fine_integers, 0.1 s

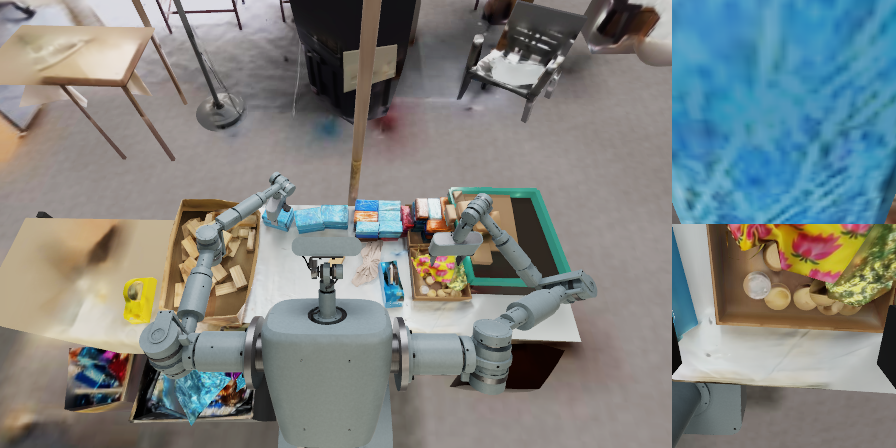R 377 -405 240, -3 0 -100, 4 -100 -1, 88. L 676 259 66, 7 12 -99, -95 30 -3, 85. Camera -155 -38 1474, 49 2 -87, 1 -100 -2
37712,-40512,24037,-31362,-587,500,8790,67624,25907,6557,-17912,24251,853,8547

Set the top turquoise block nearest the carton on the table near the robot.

37591,-40734,23935,-31385,-573,539,8681,67691,25993,6571,-17937,24287,899,7559
